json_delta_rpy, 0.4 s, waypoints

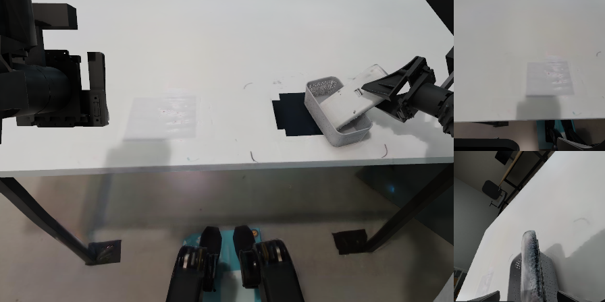R 529 -314 92, 81 52 -26, 14 -60 -79, 72. L 340 254 230, 74 1 -67, 1 -100 -1, 74. Camera -14 28 614, 60 -1 -80, -1 -100 1

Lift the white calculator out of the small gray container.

{"right": {"position": {"x": 6.3, "y": 0.8, "z": -0.4}, "rotation": {"roll": -0.9, "pitch": -0.3, "yaw": -1.1}}, "left": {"position": {"x": 0.0, "y": 0.0, "z": -0.1}}}
